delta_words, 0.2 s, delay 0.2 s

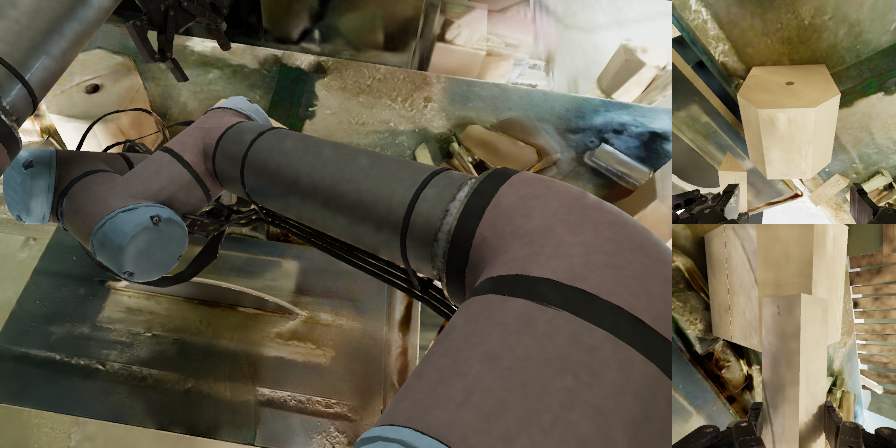R -103 606 413, 60 65 46, 39 -74 54, 51. L -176 525 581, 44 83 -34, 61 0 79, 88. Camera 760, 4 87 50, 100 -5 0

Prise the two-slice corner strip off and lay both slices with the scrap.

R right 22 up 10 near 21 tipaway 0 close 40 L left 2 up 14 away 1 tipaway 0 close 1
